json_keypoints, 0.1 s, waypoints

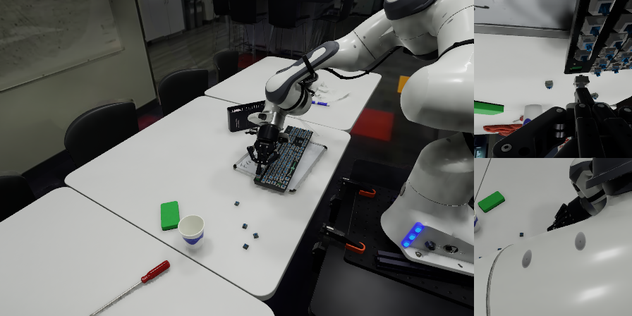R 466 -104 69, -10 73 -68, -99 -8 6, 2. Camera 154 567 689, 41 -68 -60, -87 -50 -2
{"arm": {"points": [477.6, -191.6, 149.8, 476.7, -103.0, 68.1, 454.5, -104.7, 69.5]}}

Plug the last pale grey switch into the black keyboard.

{"arm": {"points": [478.3, -188.9, 151.7, 475.0, -100.6, 69.9, 455.1, -102.3, 71.3]}}
